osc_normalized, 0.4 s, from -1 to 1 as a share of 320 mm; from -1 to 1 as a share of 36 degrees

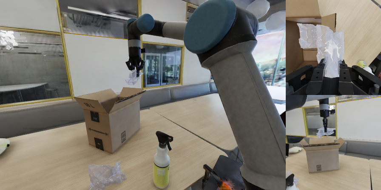R 641 200 465, -2 -1 -100, -80 -60 2, 20. Camera -43 467 503, 88 -41 -23, -42 -91 -2

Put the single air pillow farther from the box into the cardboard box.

[0.337, 0.156, -0.413, 0.065, -0.093, -0.003, 1.00]
